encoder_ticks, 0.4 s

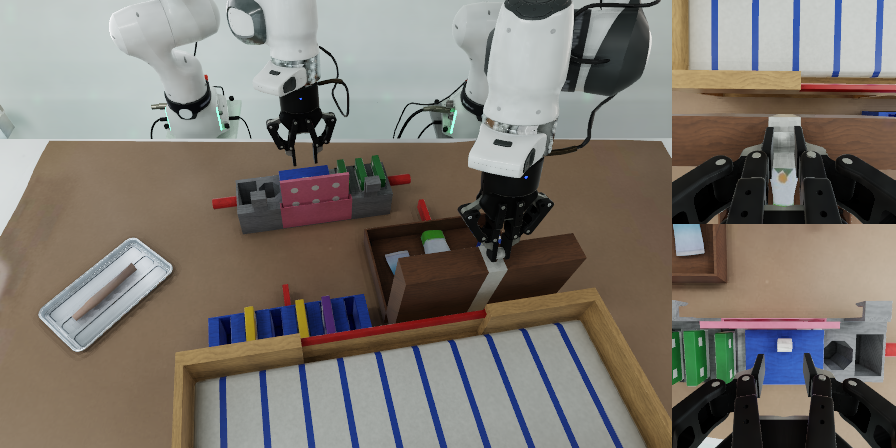R joints 25 -17 20 -142 -6 139 40, 363 -72 167, 26 4 -97, 17 -99 0, 41. L joints -7 9 -16 -97 15 123 -35, 668 235 275, 32 7 -95, 17 -99 -2, 19. Camera 1060 -13 860, -60 1 -80, 1 100 0
2333,1853,2270,428,1981,3631,2506,41,1973,2151,1863,946,2220,3446,1649,19

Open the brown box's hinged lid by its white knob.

2335,1846,2267,422,1986,3632,2501,40,1973,2170,1866,967,2222,3455,1659,0
